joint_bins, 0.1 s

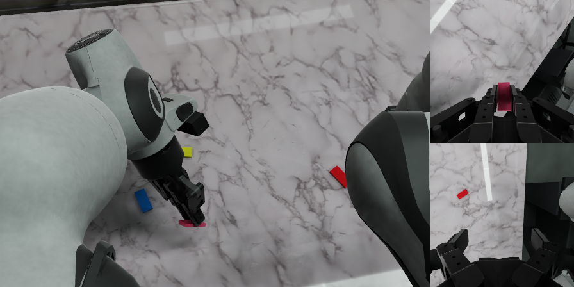R joints -1 -40 -1 -154 1 111 45, 320 -224 302, -4 2 -100, -100 2 4, 85. L joints -29 15 15 -130 -32 114 9, 384 31 108, -49 -32 -81, -57 -59 57, 17. Camera 111 25 945, 42 -5 -91, -12 -99 0

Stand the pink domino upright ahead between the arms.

128 128 128 128 128 128 128 255 124 135 129 138 132 119 98 0
